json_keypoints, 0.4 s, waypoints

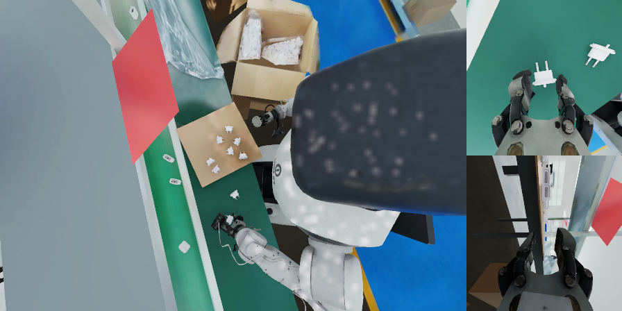R 164 -297 12, 84 54 1, 0 -1 100, 40. L 246 224 47, 37 -19 -91, -46 -89 0, 45. Camera 246 52 1007, 2 -16 -99, -100 -9 0
{"right": {"points": [62.4, -361.8, 11.6, 163.7, -297.2, -17.7, 163.6, -297.7, 42.2]}, "left": {"points": [201.0, 247.4, 156.1, 230.9, 195.3, 47.3, 260.7, 252.9, 47.2]}}

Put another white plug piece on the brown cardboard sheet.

{"right": {"points": [62.1, -360.9, 11.7, 163.9, -297.2, -17.8, 164.2, -298.0, 41.8]}, "left": {"points": [202.3, 238.4, 162.6, 243.1, 206.3, 54.0, 252.3, 224.1, 54.0]}}
